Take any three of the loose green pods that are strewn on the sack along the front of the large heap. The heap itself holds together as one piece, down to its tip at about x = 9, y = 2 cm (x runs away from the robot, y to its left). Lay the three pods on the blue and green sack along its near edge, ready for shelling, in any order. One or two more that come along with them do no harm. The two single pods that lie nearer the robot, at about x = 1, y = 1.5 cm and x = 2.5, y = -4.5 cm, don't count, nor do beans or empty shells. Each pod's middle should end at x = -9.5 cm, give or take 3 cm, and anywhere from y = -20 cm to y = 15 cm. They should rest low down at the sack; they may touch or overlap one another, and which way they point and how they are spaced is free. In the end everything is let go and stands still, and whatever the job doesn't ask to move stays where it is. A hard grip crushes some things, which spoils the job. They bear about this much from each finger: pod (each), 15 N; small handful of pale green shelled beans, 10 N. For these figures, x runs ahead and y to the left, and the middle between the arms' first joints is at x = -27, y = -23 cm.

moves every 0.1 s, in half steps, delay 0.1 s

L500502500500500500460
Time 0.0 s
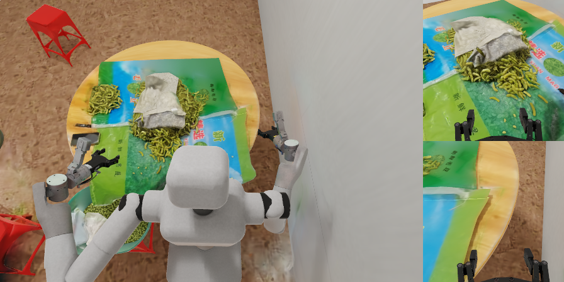C563 R579772404480561577597500525070e572762284 L392740357536556575591497458070e393708233

L502502500500500500460
L502502500500500500460e503526504
L500502500500500500477e502526504
L502496502502500498489
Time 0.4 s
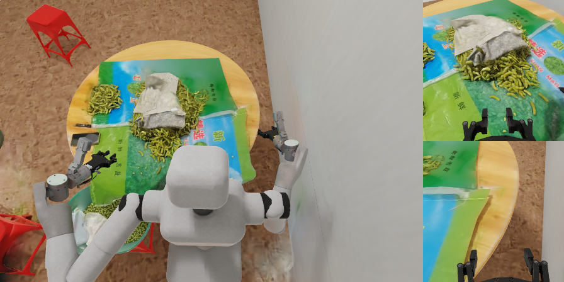C563 R579772404480561577597500525070e572762284 L392741357536556574591497458024e393710233

hold
hold
hold
hold
L502502504500502502500e496502503
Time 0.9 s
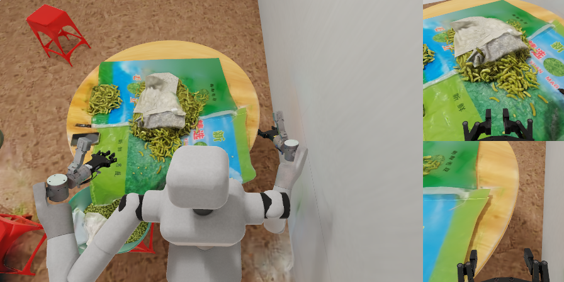C563 R579772404480561577597500525070e572762284 L392741357536556575591497458018e394711233

L505508513499508508500e484498512
L511516524500518514500e469494526
L522524535502528520500e455490541
L531532544503536529500e443486556
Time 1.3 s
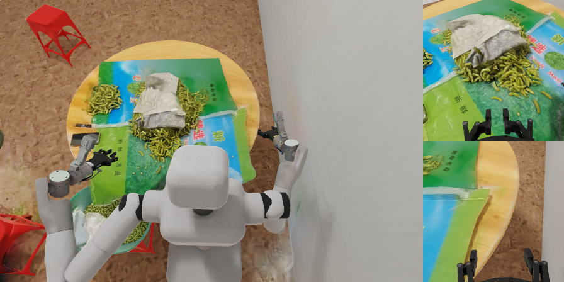C563 R579772404480561577597500525070e572762284 L393743360538558572587505451018e389710238

L540542549502546532500e437482571
L550550550502554536500e433478587
L559560549501562540500e433476601
L569566545501568542500e440474614
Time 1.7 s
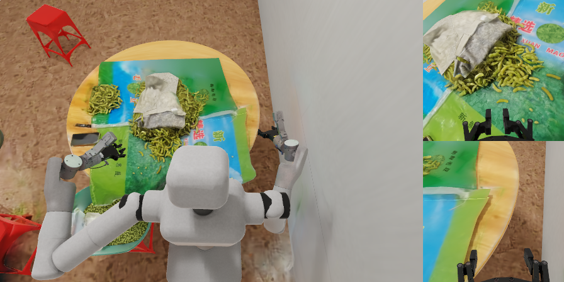C563 R579772404480561577597500525070e572762284 L401752370544567560561526425018e377707252

L572574537503574545500e449472623
L574580525500580546500e460470632
L571586515498584546500e471470640
L566584508498586546500e485472641
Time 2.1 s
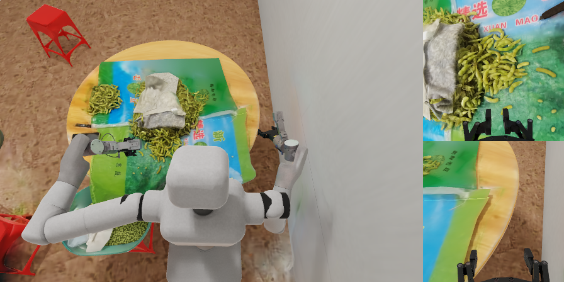C563 R579772404480561577597500525070e572762284 L414767377544582537503540408018e368701277

L555584499496586546500e499474639
L545580493495584544500e512478632
L531574492495580542500e523478624
L517560496497576540500e531478612
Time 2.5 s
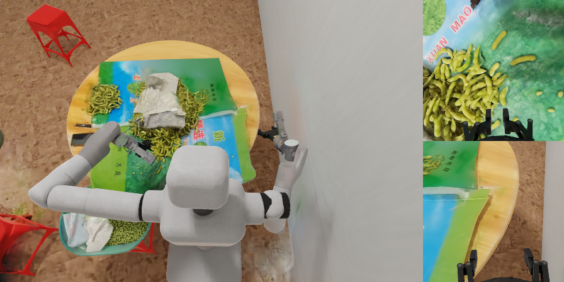C563 R579772404480561577597500525070e572762284 L423782377532594514445531423018e367697301

L510550499495568538500e536482599
L504540502496558534500e536486583
L502530502497548526500e533490564
L498522500496536520500e525492545
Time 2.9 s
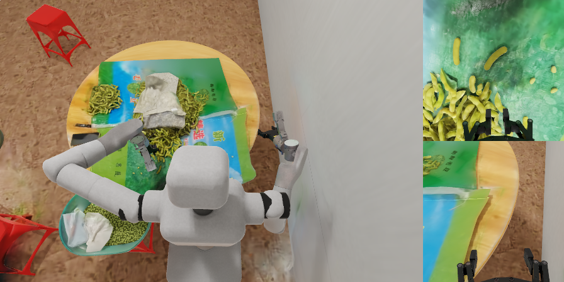C563 R579772404480561577597500525070e572762284 L425793377509600502409509460018e374693321

L498512502499520512500e517496528
L500506500500508504500e507498511
hold
hold
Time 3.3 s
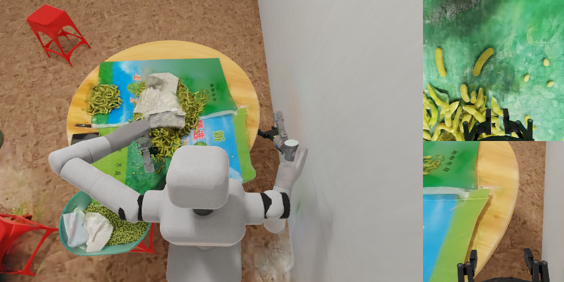C563 R579772404480561577597500525070e572762284 L424796377500600500403500475018e377692327

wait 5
L500510498500506500500
L501520494500510502500
L501522490498508502500
L501522490e508490513
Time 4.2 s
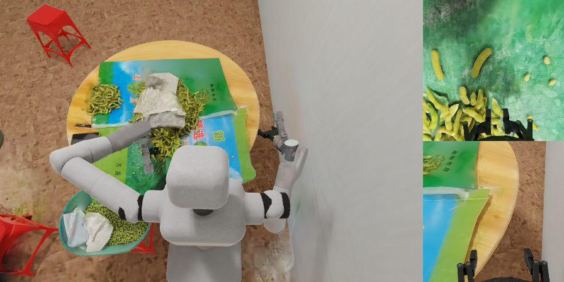C563 R579772404480561577597500525070e572762284 L425798377500600500402500480018e378692328

L500522496e510488513
L496512502
L498508502
L500510500
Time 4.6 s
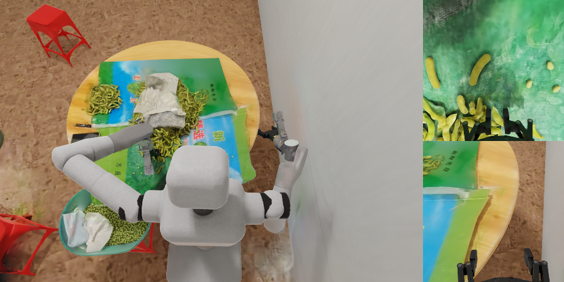C563 R579772404480561577597500525070e572762284 L425801376500600499402500481018e379691330

L500510498
L498508496
L500506498500498500495
L500506498500498500495e505492507
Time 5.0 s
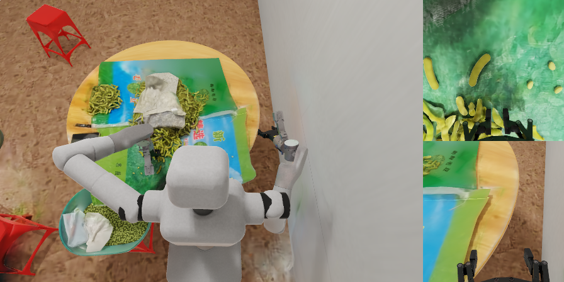C563 R579772404480561577597500525070e572762284 L425802376500600500402500481017e379692330

L500504498500500500492e505490505
L498502500500500500494
L498494498
L498484496
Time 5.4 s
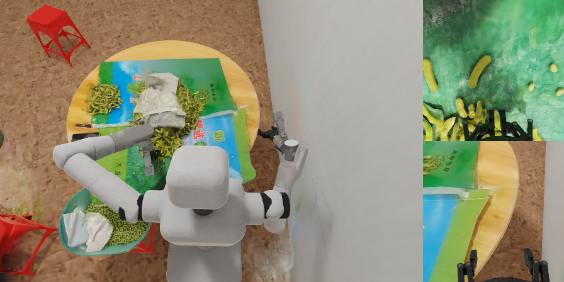C563 R579772404480561577597500525070e572762284 L425803376500600500402500481008e380691331

L501474494
L503470494
L503470494
L500476496
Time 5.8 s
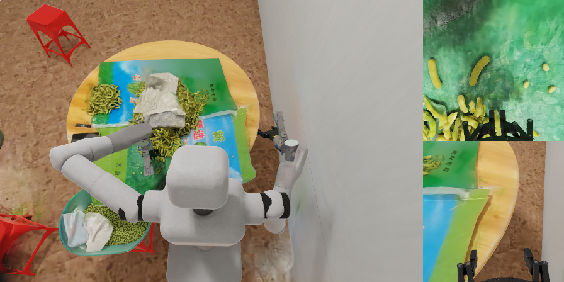C563 R579772404480561577597500525070e572762284 L425798375499600499402499481008e379689329

L500488498
L500496500
L502498498
hold
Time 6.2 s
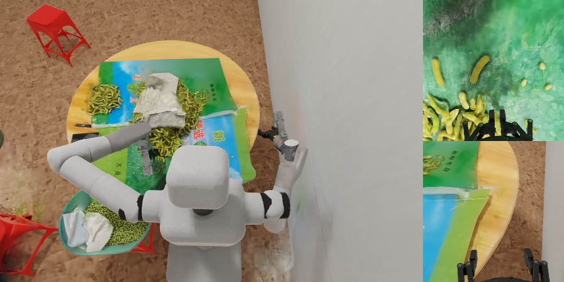C563 R579772404480561577597500525070e572762284 L425796374500600500402500481008e377689327

L500502482498500500500e495500491
L498510433492502501500e483504474
L499518375486506502500e471510452
L512518336482508500500e465514437
L526508330481508494500e468516432
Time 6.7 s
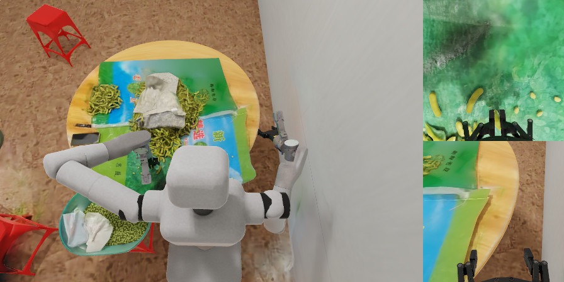C563 R579772404480561577597500525070e572762284 L425798357498600493401497484008e374690321

L534498353485506492500e473516438
L527494407491502495500e485512458
L515496459e494504483
L503498488
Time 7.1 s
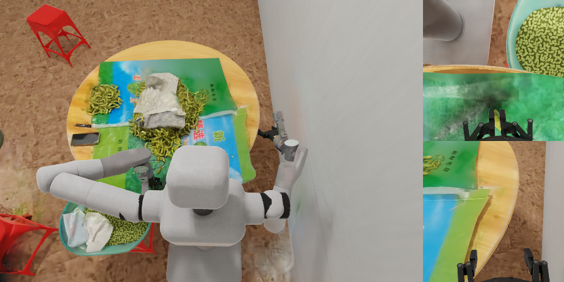C563 R579772404480561577597500525070e572762284 L430798334501599484401499488008e370693311

hold
hold
hold
hold
hold
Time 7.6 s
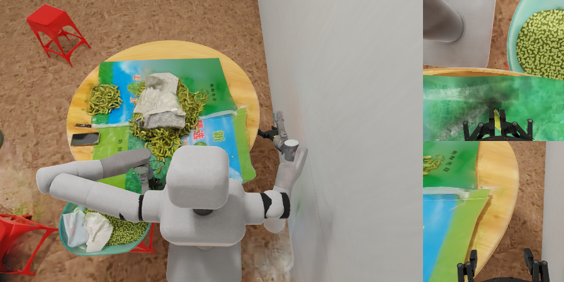C563 R579772404480561577597500525070e572762284 L430798333502599484401500488008e370693311

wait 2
L500508498
L500514496
L501516494
L500512496
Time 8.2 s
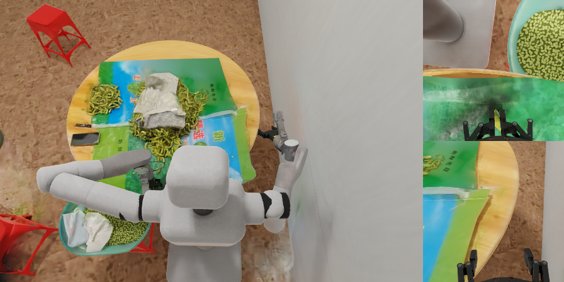C563 R579772404480561577597500525070e572762284 L430800332502599484401500487008e370693311

L500510498
L500510498e506486515
L498506498500502500513e507486513
L498500504502502500513
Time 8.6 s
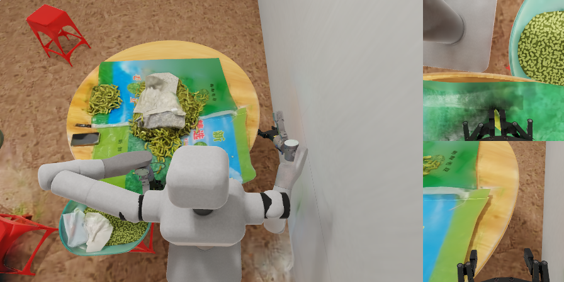C563 R579772404480561577597500525070e572762284 L430801331502599484401500487009e370692313

L500496504500500500509
L502494500
L500488502
L500482502
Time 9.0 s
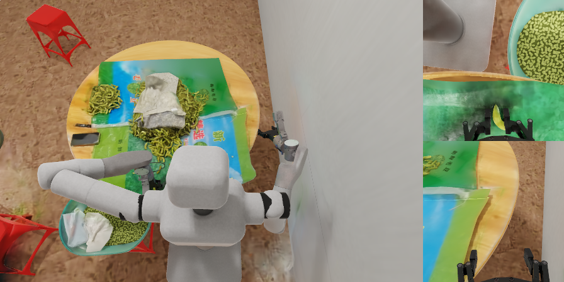C563 R579772404480561577597500525070e572762284 L430801331502599483401499487019e370691313

L501478508502502498495
L503476512502500498495
L503484510
L503494508
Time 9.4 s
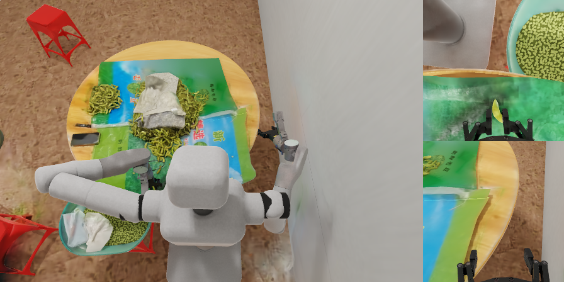C563 R579772404480561577597500525070e572762284 L430797332502599484401500487016e370691311

hold
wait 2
L495502524504502502500e505498513
L487504577509506505500e514496538
L488504634517510506500e525498561
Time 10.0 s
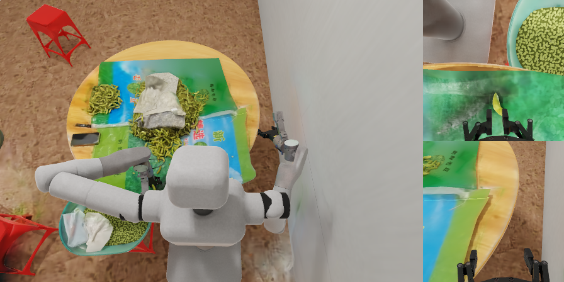C563 R579772404480561577597500525070e572762284 L429796337501599486401499488015e371691313

L505500662520510502500e533504575
L525496648518508498500e536512571
L528496600512504497500e526512549
L515500540e512508522
